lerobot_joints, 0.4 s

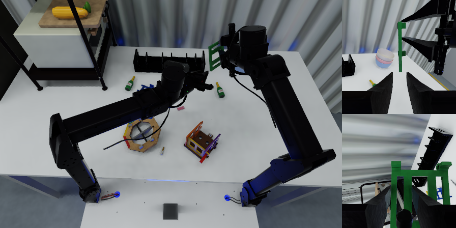R joints 20 90 109 -43 2 87, 417 -159 410, 87 29 -39, -35 -19 -92, 31. L joints -55 94 87 0 -15 -22, 335 -101 360, 74 -66 -15, -58 -73 36, 21. Camera -171 4 853, 56 1 -83, 2 -100 1
{"right_j1.pos": 20.3, "right_j2.pos": 89.8, "right_j3.pos": 108.7, "right_j4.pos": -42.9, "right_j5.pos": 1.9, "right_j6.pos": 87.2, "right_grip.pos": 36, "left_j1.pos": -54.8, "left_j2.pos": 94.0, "left_j3.pos": 87.3, "left_j4.pos": 0.4, "left_j5.pos": -14.5, "left_j6.pos": -22.3, "left_grip.pos": 24}

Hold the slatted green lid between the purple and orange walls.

{"right_j1.pos": 20.2, "right_j2.pos": 89.8, "right_j3.pos": 108.9, "right_j4.pos": -43.0, "right_j5.pos": 2.0, "right_j6.pos": 87.1, "right_grip.pos": 0, "left_j1.pos": -54.5, "left_j2.pos": 95.7, "left_j3.pos": 88.9, "left_j4.pos": 0.9, "left_j5.pos": -14.0, "left_j6.pos": -22.2, "left_grip.pos": 23}
